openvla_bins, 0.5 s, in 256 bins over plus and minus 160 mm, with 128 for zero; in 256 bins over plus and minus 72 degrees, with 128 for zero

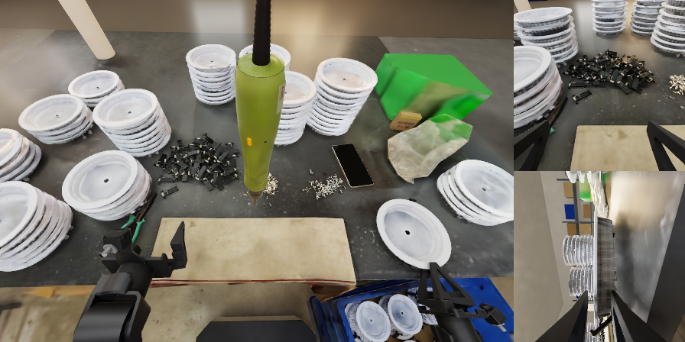R 415 233 456, 1 -84 54, -2 54 84, 23. L -212 120 408, -2 -61 79, 100 3 5, 99. Camera 534, 2 -53 -85

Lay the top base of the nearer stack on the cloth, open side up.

128 150 109 127 128 128 62 117 126 128 127 109 139 211
